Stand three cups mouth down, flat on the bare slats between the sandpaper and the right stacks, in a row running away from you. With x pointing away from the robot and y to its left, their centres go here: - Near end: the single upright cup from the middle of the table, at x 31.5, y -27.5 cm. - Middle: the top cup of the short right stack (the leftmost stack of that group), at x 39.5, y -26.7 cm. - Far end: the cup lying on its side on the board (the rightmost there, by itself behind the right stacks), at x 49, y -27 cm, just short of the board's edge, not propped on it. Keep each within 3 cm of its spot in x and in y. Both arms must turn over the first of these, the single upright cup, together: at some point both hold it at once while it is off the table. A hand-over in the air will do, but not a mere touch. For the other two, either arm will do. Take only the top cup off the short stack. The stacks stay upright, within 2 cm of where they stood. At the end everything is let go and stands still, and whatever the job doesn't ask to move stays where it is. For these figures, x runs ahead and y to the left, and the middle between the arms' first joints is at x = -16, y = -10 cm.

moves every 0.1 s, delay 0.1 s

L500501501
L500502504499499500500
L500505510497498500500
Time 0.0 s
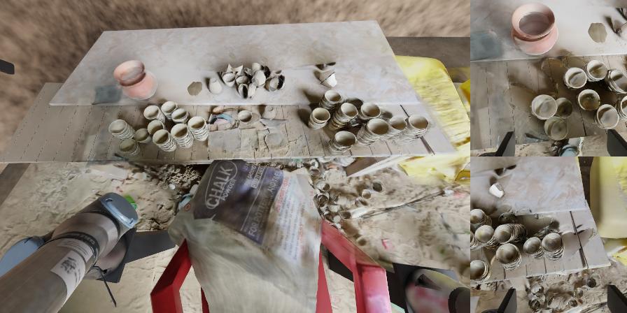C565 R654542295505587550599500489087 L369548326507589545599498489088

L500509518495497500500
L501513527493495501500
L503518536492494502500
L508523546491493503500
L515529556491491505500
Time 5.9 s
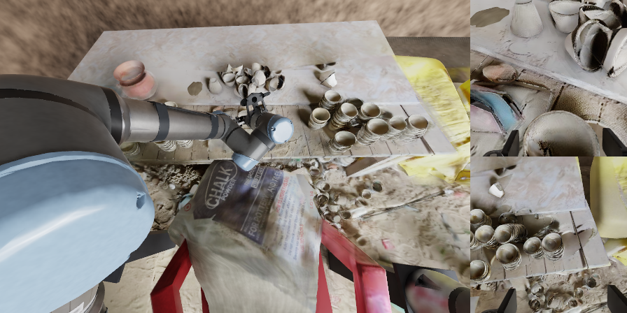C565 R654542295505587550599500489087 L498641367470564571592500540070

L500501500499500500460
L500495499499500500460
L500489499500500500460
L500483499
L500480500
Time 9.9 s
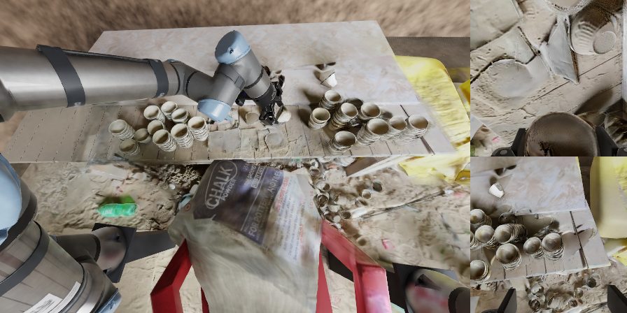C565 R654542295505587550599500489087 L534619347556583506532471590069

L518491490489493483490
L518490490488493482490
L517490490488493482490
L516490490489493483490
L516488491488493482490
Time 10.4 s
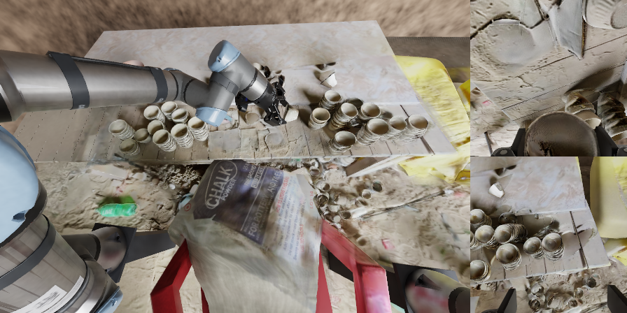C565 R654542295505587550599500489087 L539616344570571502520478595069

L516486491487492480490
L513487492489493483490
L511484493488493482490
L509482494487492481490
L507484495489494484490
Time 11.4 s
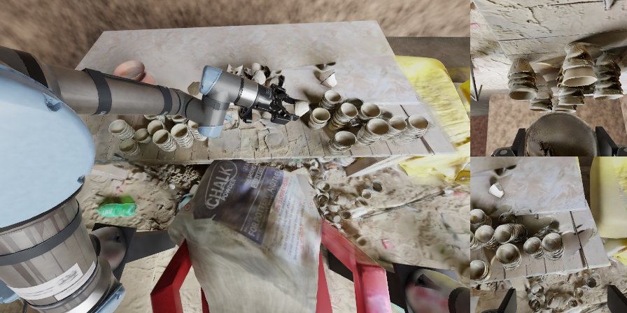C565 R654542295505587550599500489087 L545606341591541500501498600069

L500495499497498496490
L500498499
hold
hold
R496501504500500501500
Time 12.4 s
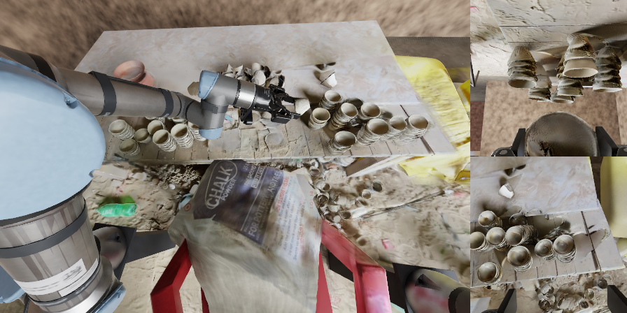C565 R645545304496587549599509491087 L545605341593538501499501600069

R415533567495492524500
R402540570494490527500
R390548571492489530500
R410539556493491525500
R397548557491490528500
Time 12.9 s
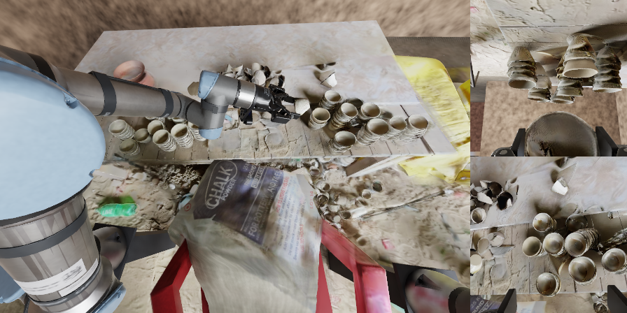C565 R615558326466585541593537500087 L545605341593538501499501600069

R388555553489488531500
R410546540491490525500
R402553536489488528500
R400558529487487530500
R397565522485486532500
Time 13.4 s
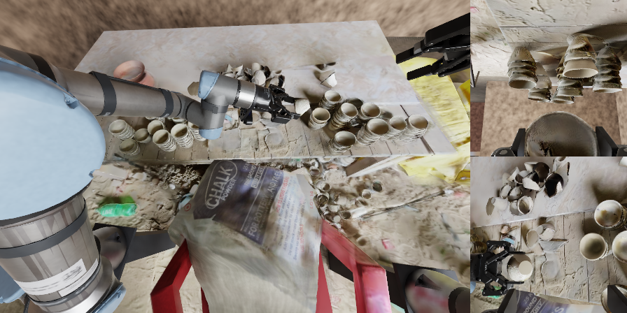C565 R586573340439574528578562504087 L545605341593538501499501600069

R399568513484485532500
R410565503484485530500
R424559495485486526500
R441549490487488522500
R459536490490491516500
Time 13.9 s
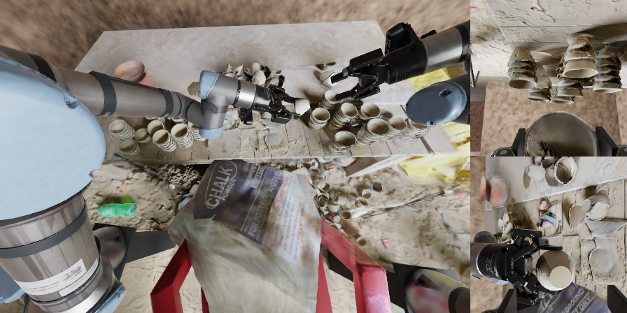C565 R558592343416554507555584502087 L545605341593538501499501600069

R474524492494494510500
R486514495496496506500
R492507497498498503500
R496503499
R498502499
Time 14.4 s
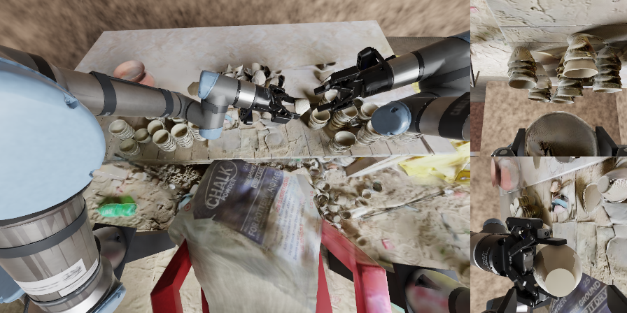C565 R552597341412547499547588500087 L545605341593538501499501600069

hold
hold
hold
hold
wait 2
R497501500500500500484
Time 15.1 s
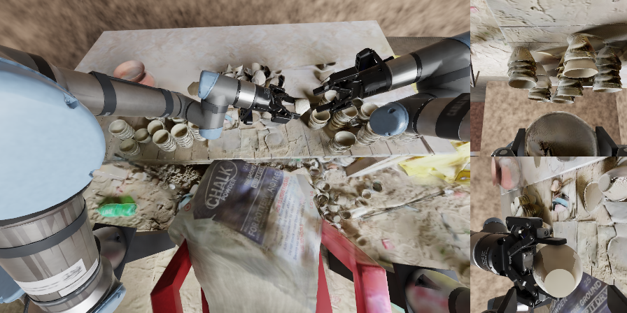C565 R552598341412547499547588500087 L545605341593538501499501600069

R494503501500500500484
R491504501500500500484
R490505501
R490505502
R491505502
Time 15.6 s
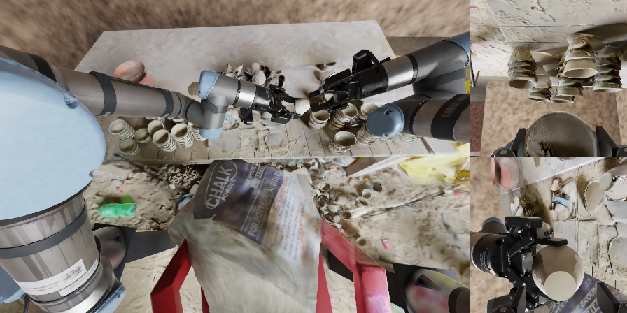C565 R549599341412547499547588500071 L545605341593538501499501600069

R491504502
R492504501
R493503501
R494503501
R494503501
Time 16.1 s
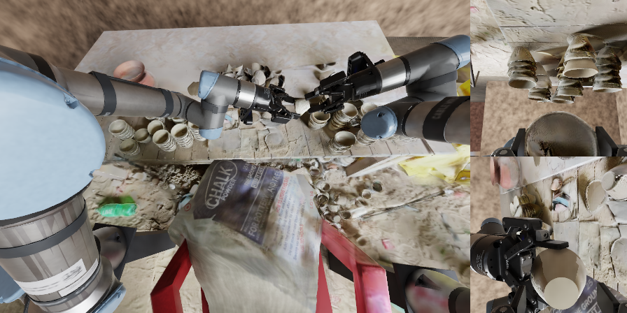C565 R547600341412547499547588500071 L545605341593538501499501600069

R495503501
R495502501
R496502501
R496502501
R496502501
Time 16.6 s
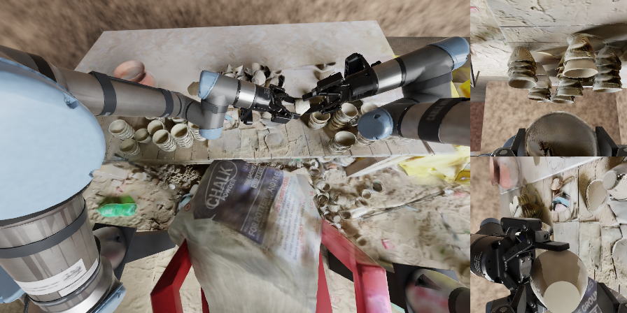C565 R546601341412547499547588500071 L545605341593538501499501600069

R496502501
R496501501
R496501501
R496501502
R497502502
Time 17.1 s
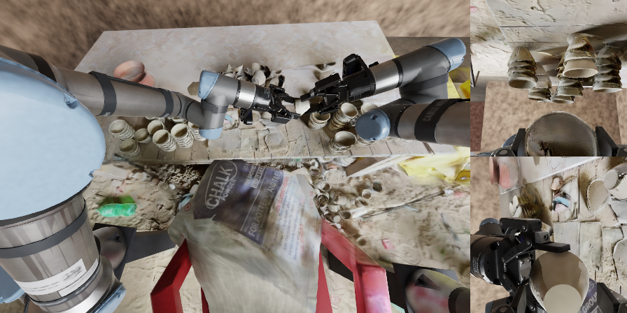C565 R544601341412547499547588500071 L545605341593538501499501600069

R497502502
R498501501500500500460
R498500501500500500460
R499500501500500500460
hold
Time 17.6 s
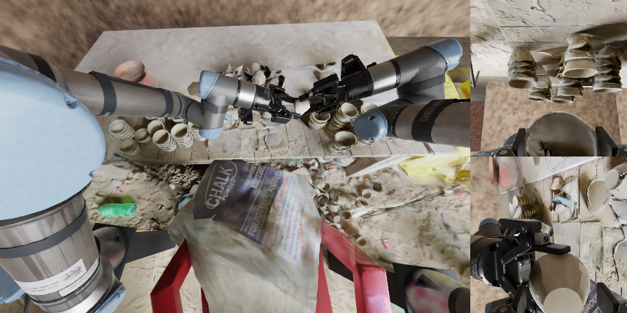C565 R544602341412547499547588500057 L545605341593538501499501600069

R500500501500500500460
R500500500500500500460
R500500500500500500460
R500500500500500500460
L500500500500501500519
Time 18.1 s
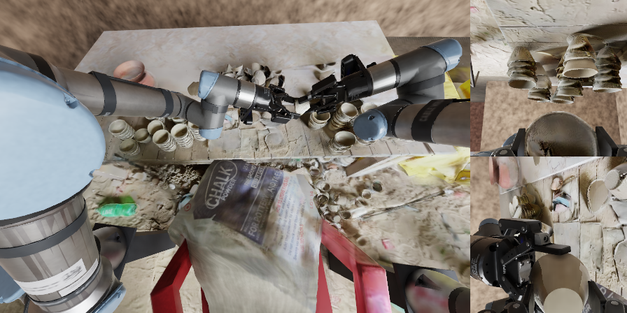C565 R544602341412547499547588500055 L545605341593538501499501600069

L500500500500500500519
L495497500500500500519
L489495500500500500519
L484493499500500500519
L482494500500500500506
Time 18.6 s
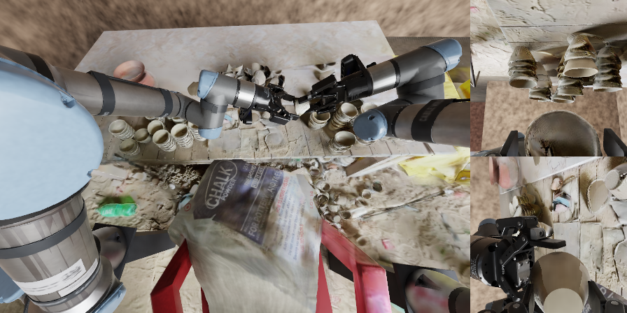C565 R544602341412547499547588500055 L543604341593538500499500600088

R502506498501500494490 L481493500
R505511496501500489490 L480493500
R506515494501500485490 L480493500
R508517492501499482490 L483494500506501501500
R509519490501499480490 L487496500511503501500
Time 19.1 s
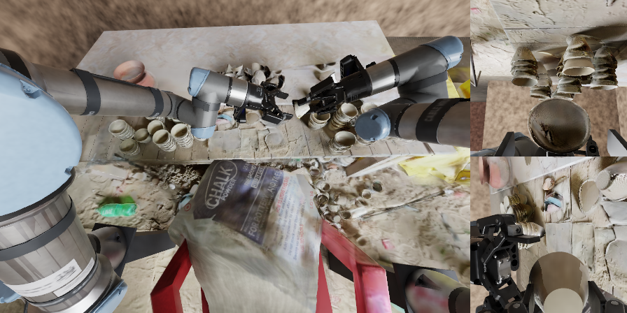C565 R544605341416554499554584500055 L538602341593538500500500600088

R510520490501499480490 L491497500515504502500
R510520490502499479490 L493498500519505502500
R511520490502499479490 L495499500521506503500
R510520490502499480490 L495499500521506503500
R511520490501499479490 L496499500522506503500
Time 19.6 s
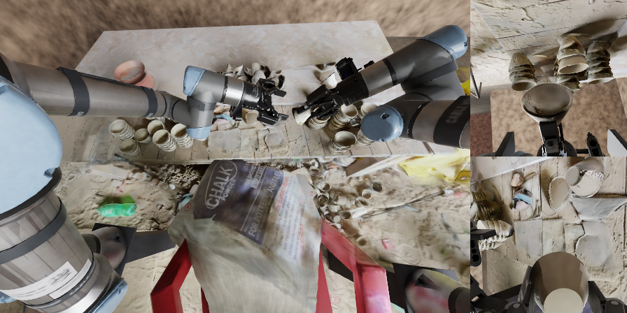C565 R547611338430571499571570502055 L536601341592539502505482598088

R511520490501499479490 L496499499522506503500
R510520490501499479490 L496499499521506503500
R510519491501499479490 L496499499522506503500
R510519491502499479490 L496499499522506502500
R510518491502499480490 L496499499522506502500
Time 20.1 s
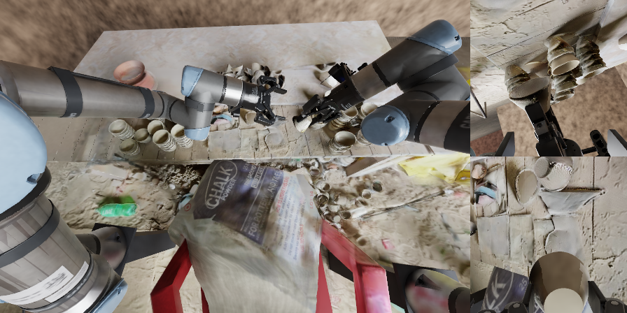C565 R550618335447585499585553503055 L534601340591541506512461591088

R510519491502499480490 L496499499522506502500
R510519491502499479490 L496499499522506503500
R510518492501499480490 L497499499522506503500
R510518492501499479490 L497499499522506503500
R511518492501499479490 L497499499522506503500
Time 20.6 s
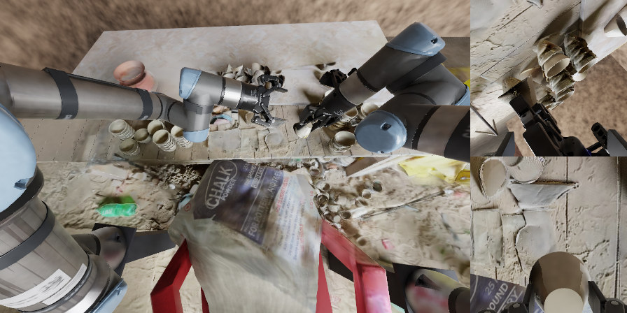C565 R553624332466594500594534504055 L533601340591541509519442579088

R510518492501499480490 L496499499522506503500
R510519492502499479490 L496498499522506503500
R510520492502499479490 L496498499523507503500
R509520492501499479490 L496498499522506503500
R507521494501499484490 L497499499519506502500
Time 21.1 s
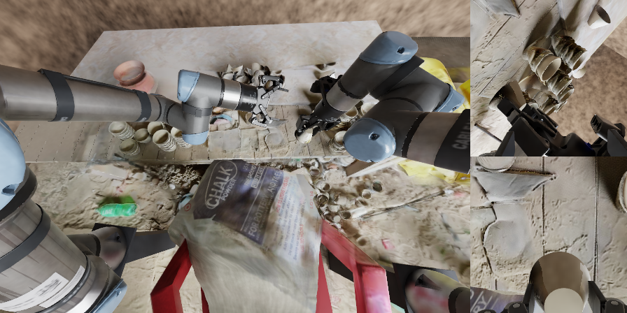C565 R556630330487599501599513506055 L532600340590542513525426562088

R506522495501500488490 L497499499516505502500
R504523497501500492490 L498499499514504501500
R504523497500500494490 L498499499513503501500
R503523497500500495490 L498499499512503501500
R503522498500500496490 L498500499511503501500
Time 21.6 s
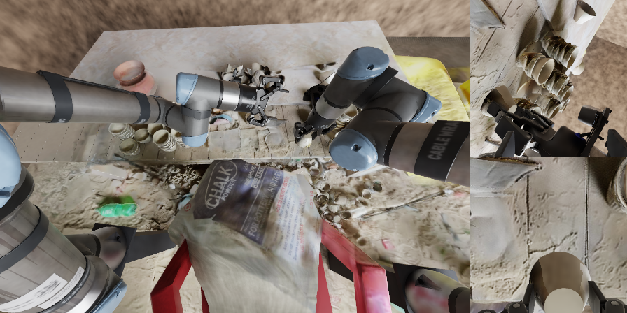C565 R558636329498600501600502506055 L532600340590541515529417548088

R502518498 L498500499508502501500
R502516499 L498499499514504502500
R501515499 L497499499519505503500
R501513499 L496498499525507503500
R501511499 L495498499529508504500
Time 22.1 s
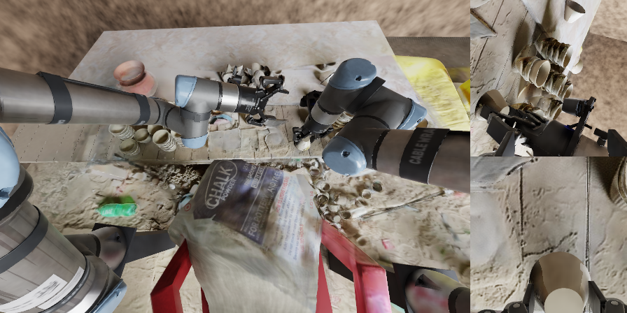C565 R558641328500600501600499506055 L531599340590540517533412535088

R501508499 L495498499531509504500
R501505500 L495498499532509504500
R501503500500500500517 L496498499525507503500
R500502500500500500517 L497499499517505502500
R500498500500500500517 L498500499510502501500
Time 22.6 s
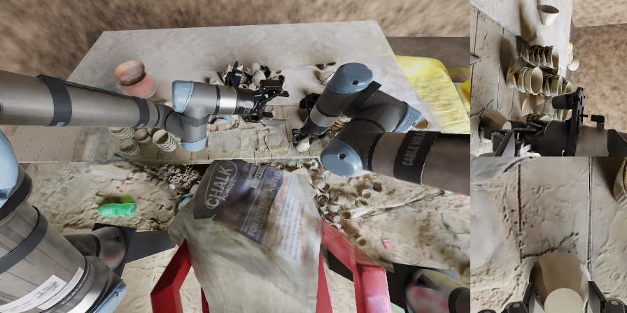C565 R558643328501600501600499506055 L530598339590537521537407504088

R500496500500500500517 L499501499505501501500
R500493500500500500514 L499502500
R500491500 L500502500
R500490500
R500489501
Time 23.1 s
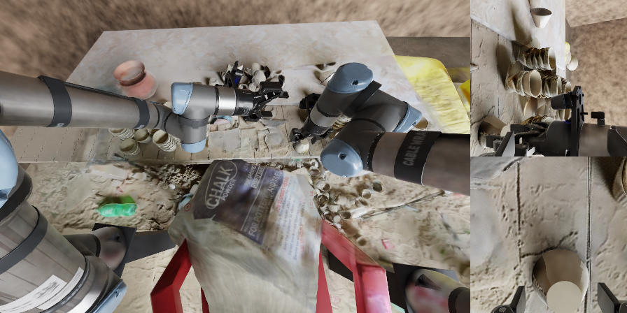C565 R558642328501600501600499506072 L529598339590537521538408499088

R500490501
R499491501
R499491501
R499492501
R499492501
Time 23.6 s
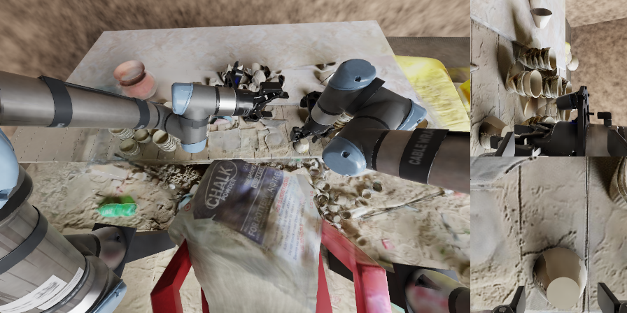C565 R558641328501600501600499506072 L529599339590537522538408500088

R500492501
R500492501
R500492500
R500493500
R500493501
